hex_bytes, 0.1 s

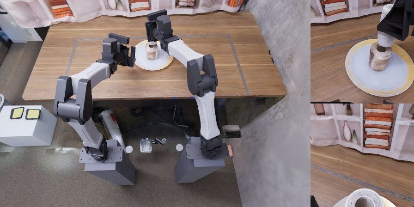R -22 683 809, -41 28 87, 91 1 43, 48. L -147 722 665, 33 46 83, 93 -1 -36, 72. Camera 852, 0 88 48, 100 0 0

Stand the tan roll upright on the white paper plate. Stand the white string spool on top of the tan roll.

800800800800800800ED17FA801801800800800001
